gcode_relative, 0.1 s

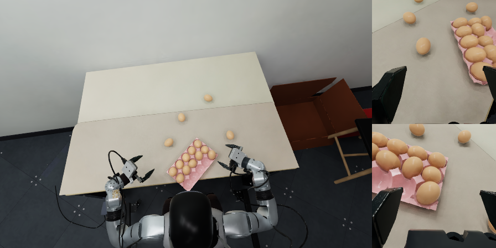R 281 -160 111, 50 72 -48, 86 -50 14, 82. L 249 194 122, 61 -72 -33, -75 -66 5, 82. Camera 48 24 1025, 39 -2 -92, -4 -100 0

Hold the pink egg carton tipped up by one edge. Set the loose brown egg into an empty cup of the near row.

T1 G91 G1 X-1.5 Y1.0 Z-1.4 A-1.6 B-0.9 C1.8 S41.4
T2 G91 G1 X4.4 Y-3.3 Z-1.9 A0.8 B0.5 C-0.4 S63.8
